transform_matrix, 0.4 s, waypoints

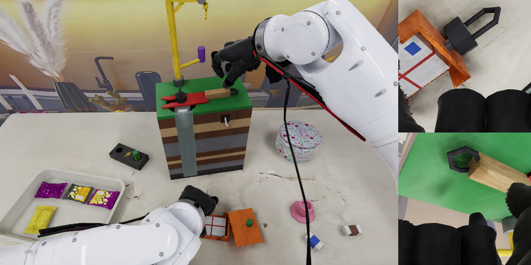R 578 -66 326, -6 42 -90, -99 -15 0, 29, tips -33 -125 207, -19 -153 204, -30 -119 117, -5 -123 123, 0 -119 94. L 354 13 45, -3 -9 -100, 99 -15 -1, 59, tips -25 104 223, -12 172 215, -11 112 130, -3 124 111, 16 121 105. Camera 71 -10 673, 69 2 -72, -2 -100 -4
right matrix: 0.135 -0.989 -0.062 0.578 -0.894 -0.149 0.423 -0.066 -0.428 -0.001 -0.904 0.326; gripper: 0.029; thumb: -0.033 -0.125 0.207; index: -0.019 -0.153 0.204; middle: -0.030 -0.119 0.117; ring: -0.005 -0.123 0.123; little: 0.000 -0.119 0.094
left matrix: 0.153 0.988 -0.026 0.354 0.984 -0.155 -0.093 0.013 -0.095 -0.012 -0.995 0.045; gripper: 0.059; thumb: -0.025 0.104 0.223; index: -0.012 0.172 0.215; middle: -0.011 0.112 0.130; ring: -0.003 0.124 0.111; little: 0.016 0.121 0.105

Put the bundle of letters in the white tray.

right matrix: 0.134 -0.989 -0.061 0.578 -0.893 -0.147 0.424 -0.066 -0.429 -0.002 -0.903 0.326; gripper: 0.031
left matrix: 0.158 0.987 -0.022 0.348 0.982 -0.160 -0.102 -0.008 -0.104 -0.005 -0.995 0.027; gripper: 0.062; thumb: -0.024 0.105 0.223; index: -0.012 0.171 0.215
